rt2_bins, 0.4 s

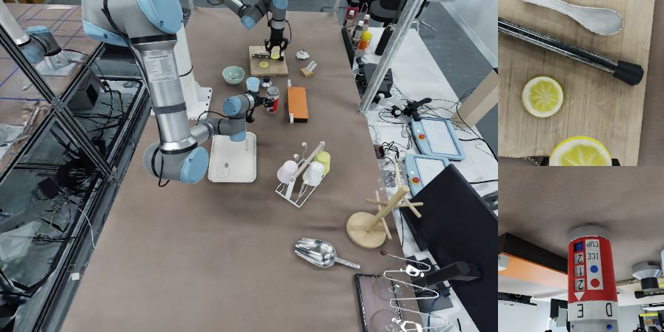R 441 -90 143, 49 76 -43, -84 54 1, 87. L 490 334 117, 0 0 -100, 99 16 0, 58. Camera 413 -1138 1000, -3 58 -81, 100 6 0

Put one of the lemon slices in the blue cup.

0 128 128 128 128 128 128 0 112 84 130 107 107 136 201
